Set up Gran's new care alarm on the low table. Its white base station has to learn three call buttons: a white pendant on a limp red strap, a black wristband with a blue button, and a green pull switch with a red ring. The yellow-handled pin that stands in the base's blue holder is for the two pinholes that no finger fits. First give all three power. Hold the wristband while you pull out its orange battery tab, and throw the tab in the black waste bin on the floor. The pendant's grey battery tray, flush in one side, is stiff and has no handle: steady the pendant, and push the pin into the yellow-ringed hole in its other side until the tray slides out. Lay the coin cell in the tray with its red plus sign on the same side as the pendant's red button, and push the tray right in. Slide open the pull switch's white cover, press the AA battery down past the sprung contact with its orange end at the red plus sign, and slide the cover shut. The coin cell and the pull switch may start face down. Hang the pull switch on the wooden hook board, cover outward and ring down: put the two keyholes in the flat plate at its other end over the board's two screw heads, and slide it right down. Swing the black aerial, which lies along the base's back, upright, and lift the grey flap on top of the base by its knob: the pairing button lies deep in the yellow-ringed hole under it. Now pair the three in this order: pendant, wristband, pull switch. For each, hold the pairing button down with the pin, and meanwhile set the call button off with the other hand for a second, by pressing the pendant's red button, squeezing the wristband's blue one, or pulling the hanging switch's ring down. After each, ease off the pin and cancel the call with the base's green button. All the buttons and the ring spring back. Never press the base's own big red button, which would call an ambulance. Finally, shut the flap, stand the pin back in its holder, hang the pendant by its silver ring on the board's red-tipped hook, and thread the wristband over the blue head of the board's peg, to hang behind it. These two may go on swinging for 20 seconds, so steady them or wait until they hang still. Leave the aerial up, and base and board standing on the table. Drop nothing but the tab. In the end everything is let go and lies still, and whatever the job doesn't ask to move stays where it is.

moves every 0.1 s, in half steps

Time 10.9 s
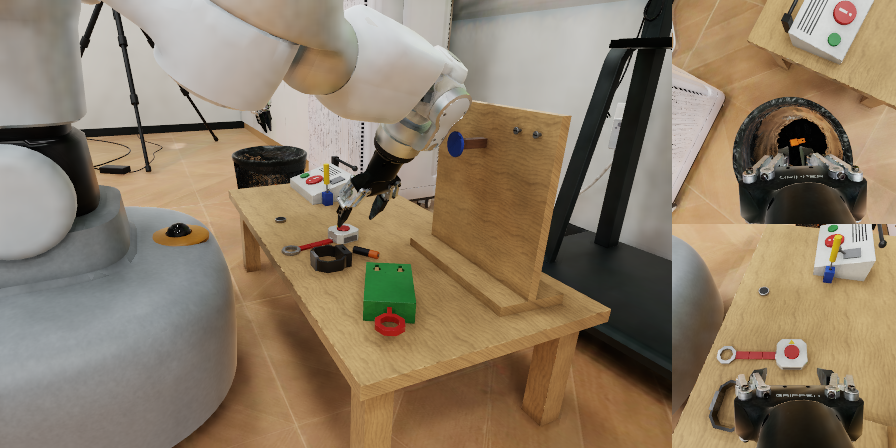C521 R509573438470585543583501556070e483496334 L450556579528596508442523422016e352461537

L499504498501500502491
L501502498500500500493
hold
hold
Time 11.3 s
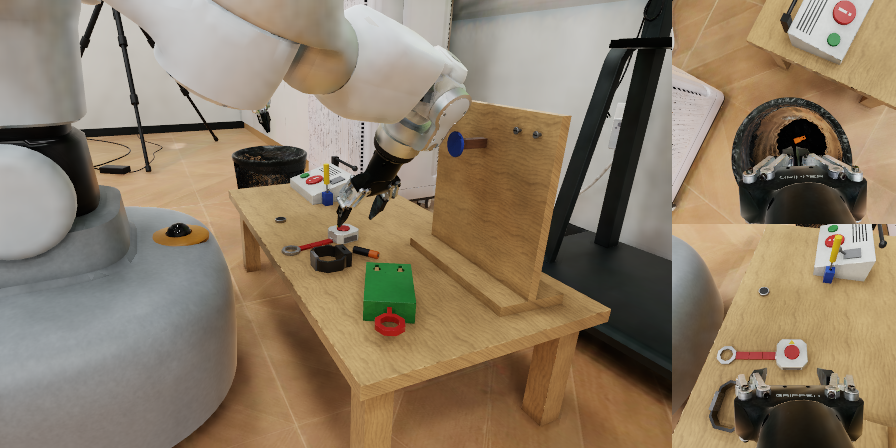C521 R509573438469585543582501557070e483496334 L451556578527596508442523422006e352461537

hold
hold
hold
L500500500500500500524
L500500500500500500524
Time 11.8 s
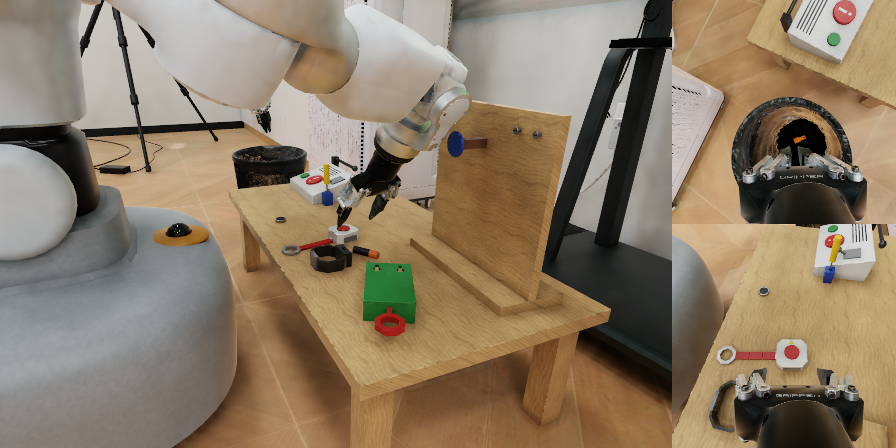C521 R509573438470585543583501556070e483496334 L451556578527596508442523422012e352461537

L500500500500500500517
L500500500500500500505
hold
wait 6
R488520524 L521498461501510504505
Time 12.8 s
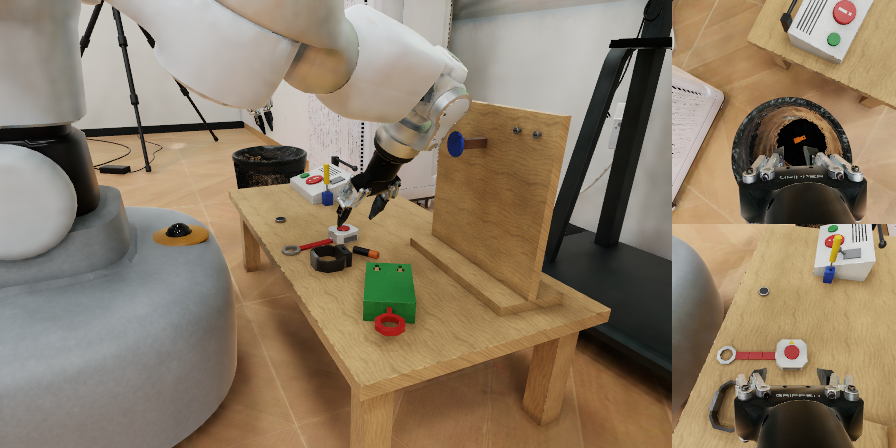C521 R509574438470585543583501556070e483496334 L450556578527596508442523422029e353461537

R473538546502502499500 L544498422500520508505
R466544544 L565496396498526509500
R473544524 L566494398500526508500
R490532511499502502489 L559494404502524508500
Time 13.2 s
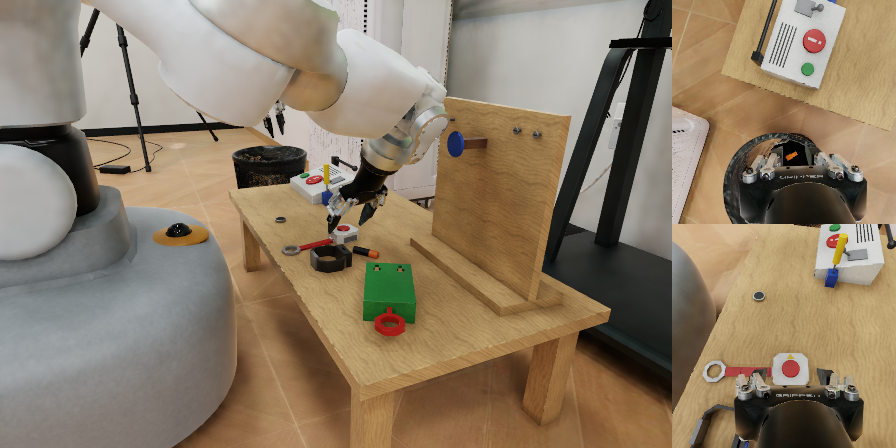C521 R504580446470584544583500556068e482500339 L461556560521598504429519432033e361463538

R493522506499500502489 L559494402500524508500
R497512503498500501474 L558494400501526510500
R498506501498500501479 L561494401503526510500
R500504500500500500486 L561494401500524508500
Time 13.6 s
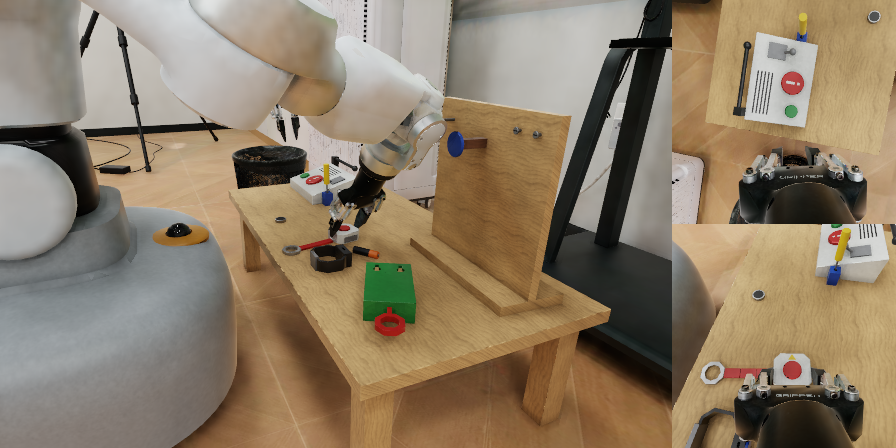C521 R504582446470584544583501556052e481501340 L472555540515599502417513446033e375465537

R500504500500500500490 L559494404500524508500
R500504500500502500490 L558494406503524510500
R500504500498502501490 L558494406503524510500
L558496406500524508500
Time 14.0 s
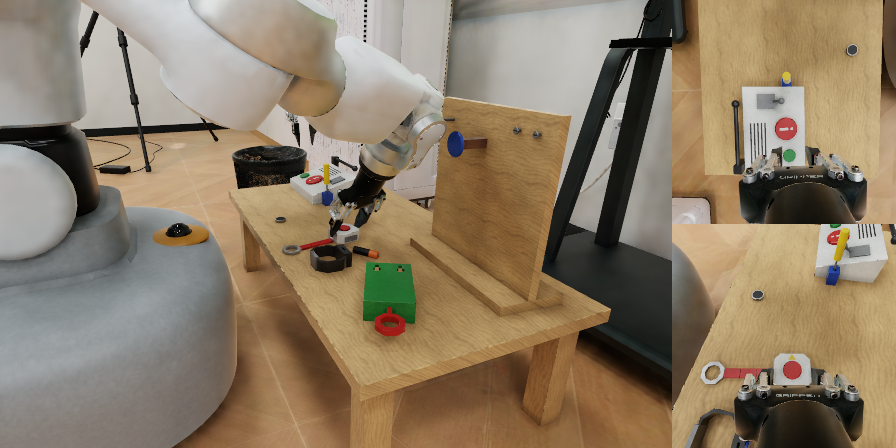C521 R504582447470584544583501555052e481501340 L484555520508600500408508461033e392466534

L557496410500524508500
L557494410503524510500
L557494410503522510500e603470458
L536496447502514506500e563470473
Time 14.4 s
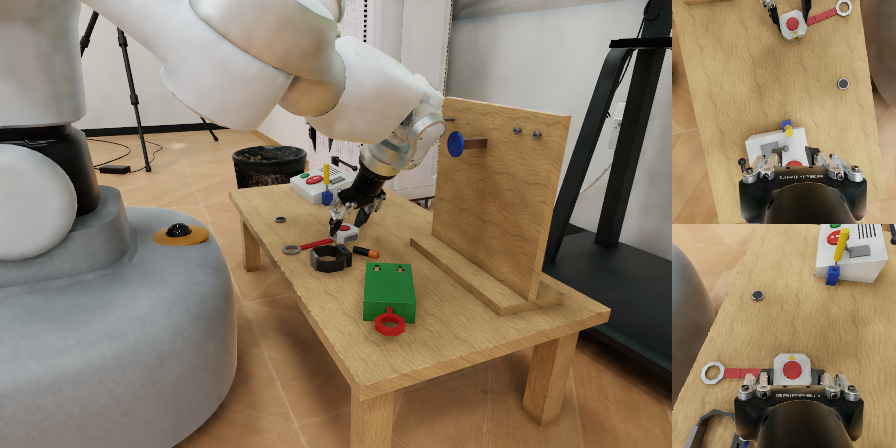C521 R504582447470584544583501555052e481501340 L494554501502600499403502476033e409465528

L513496494
L501498512
L502498506
L501498504
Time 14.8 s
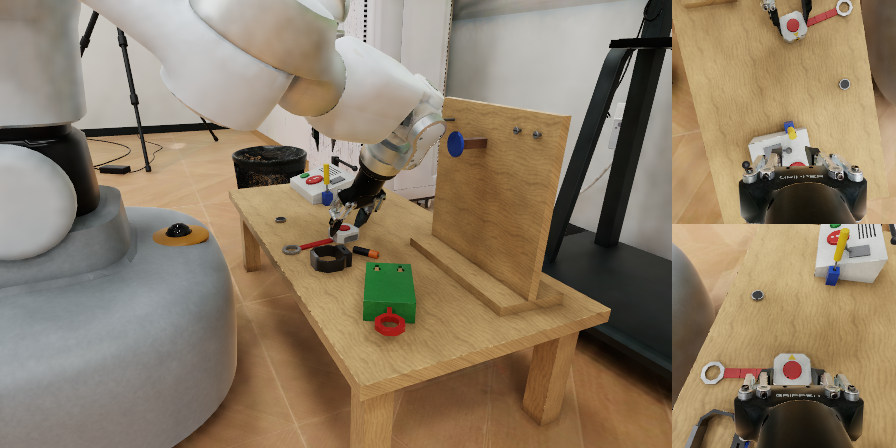C521 R504582447470584544583501555052e481501340 L495554501502600500403502477033e411463527

hold
hold
L504530491
L507562480
L501574481
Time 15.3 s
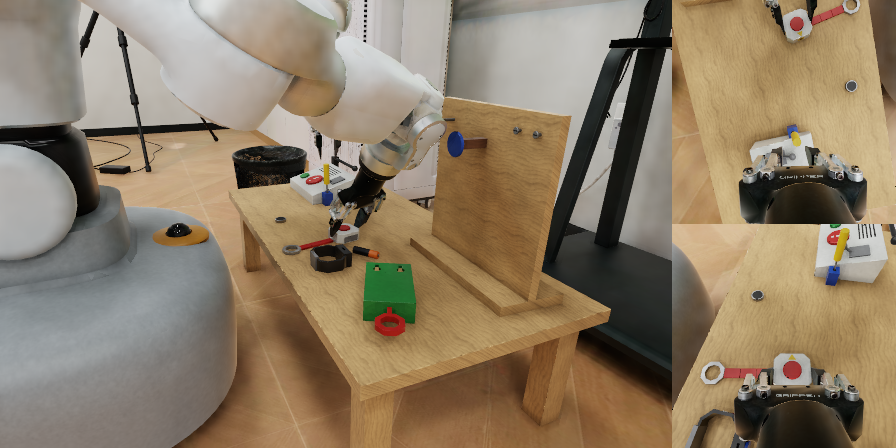C521 R504582447470584544583501555052e481501340 L496560500502600501403502477033e413466526

L496566491e512512491
L496544501500498500488e507498496
L497528503502500501488
L500512500500500500469
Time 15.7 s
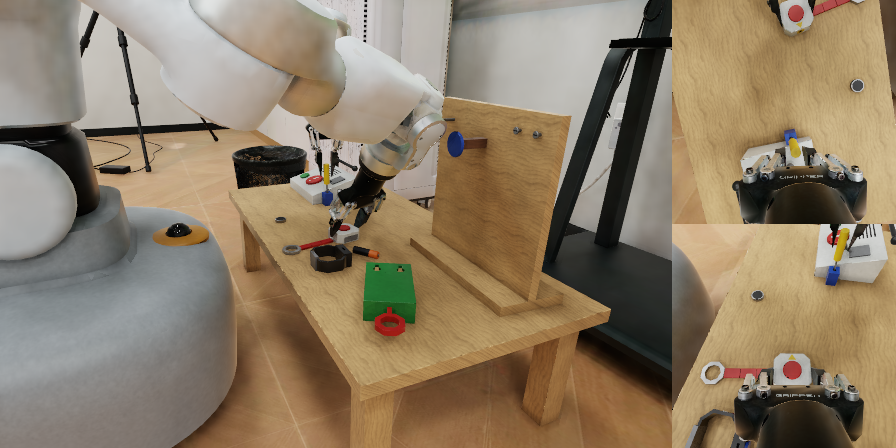C521 R504582447470584544583501555052e481501340 L495568499502600501403502477024e414467524

L501504498500500500476
L499502498500500500486
L499502498500500500488
L499502498500500500488
L499502498500500500488
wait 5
R499488498500500500490 L499474498
R498472499502500501490 L499448498
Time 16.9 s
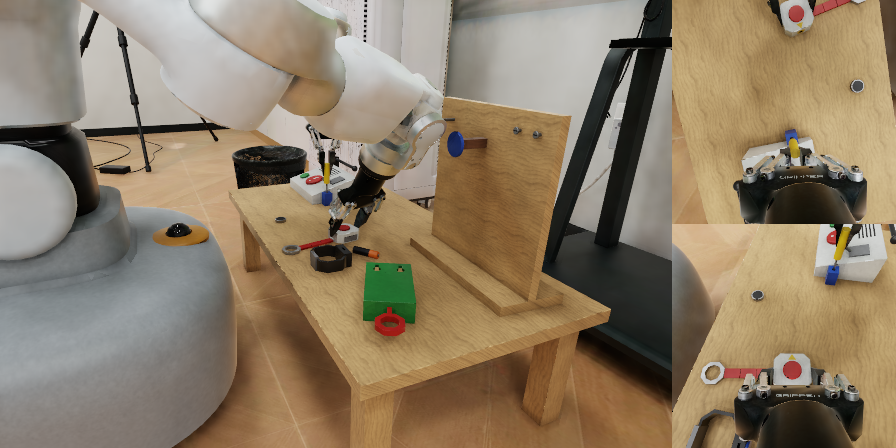C521 R504582446470585544583501555052e481501340 L495567499501600501403502477013e414466525

R493468504515502509490 L499432498495500497490
R490470511527504516490 L501434496491498496490
R489482507530506519490 L491458482474492488490e450480532
R491486504530508519490 L486478471458490482490e421500539
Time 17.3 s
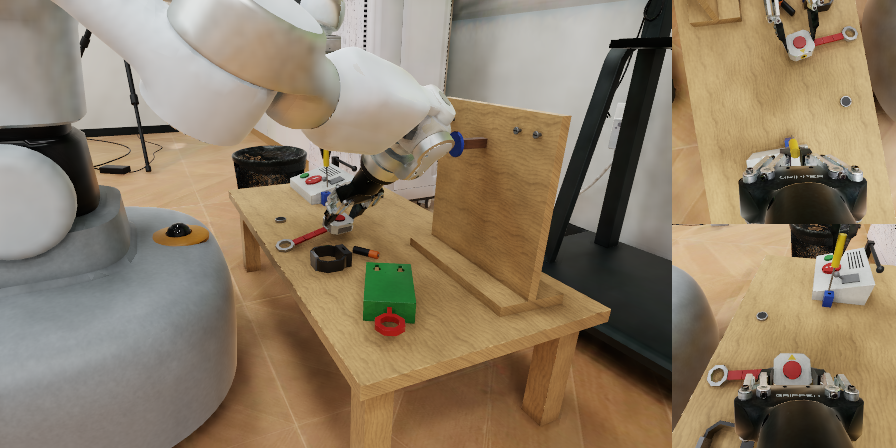C521 R501577448463574556584500555052e479503336 L495557495506599491403503475013e410462528

R491484506530508519490 L474492480454488481490
R491484506530508519490 L474498472451486480490
R491484506530508521490 L474498465449486480490
R489484507530506521490 L473498468450486482490
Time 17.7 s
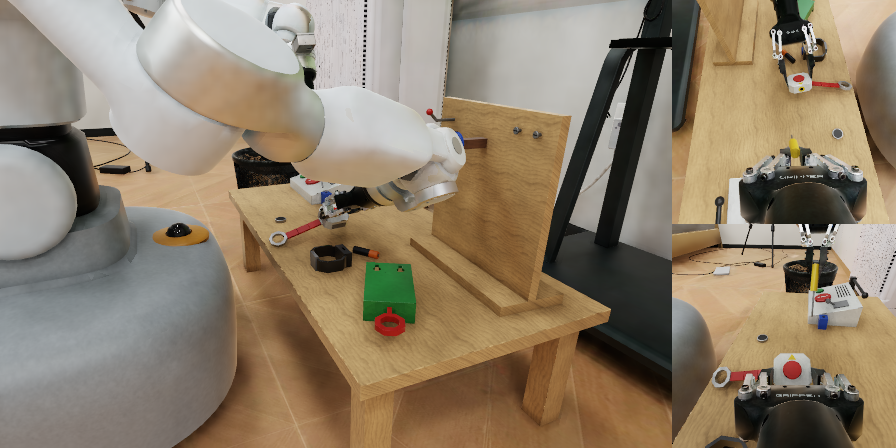C521 R498574450457552574586501550052e473508334 L490556489523586455407506463013e388469535

R495490503518504512490 L473496470450486482490
R501496502505504503490 L474498472449486480490
R503492503 L476502473454486481490
R503490503 L477506475457486485490
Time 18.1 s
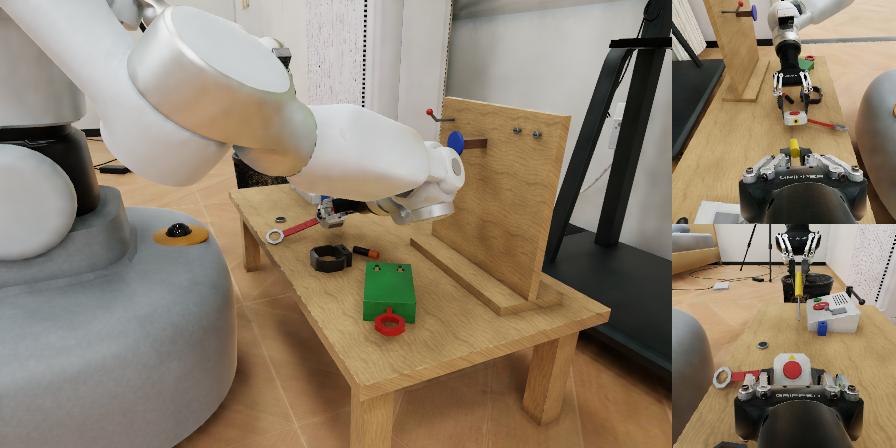C521 R498574450456547577587501549052e472510334 L486555481539561431412503453013e374475535

R502492501 L490512470468490490490
R504492501 L500522469480494493490e490540486
R502494501 L516522459488498495490e509540485
L524528456
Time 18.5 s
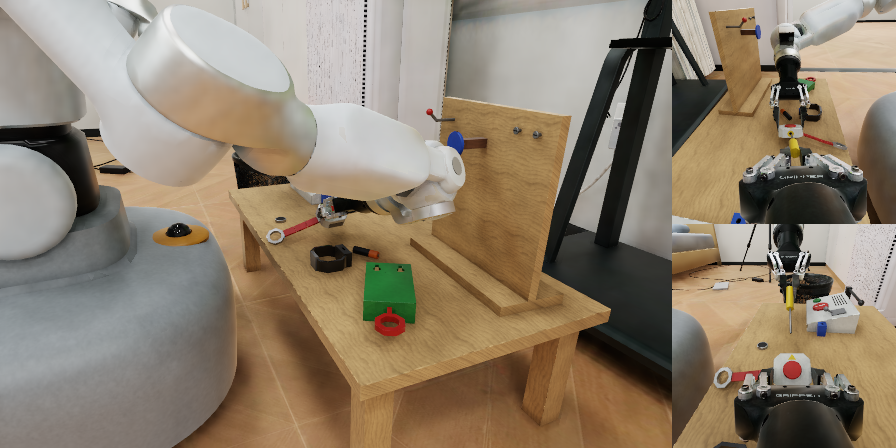C521 R498574450457547577587501549052e472510334 L486560474544549425414501450013e372482533

L518516475
L506504492
L502500506
L500500506
L500500506
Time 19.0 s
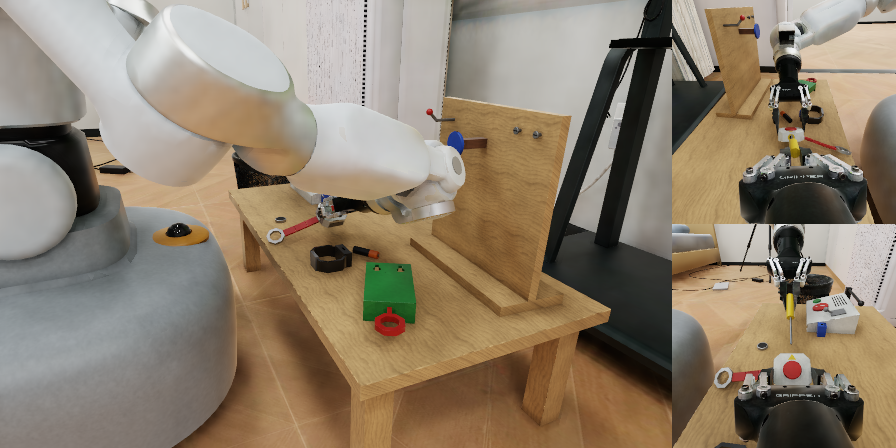C521 R498573450457547577587501549052e472510333 L488561471544549425413501450013e374484532

L502500506
L501500502
hold
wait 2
L501508496
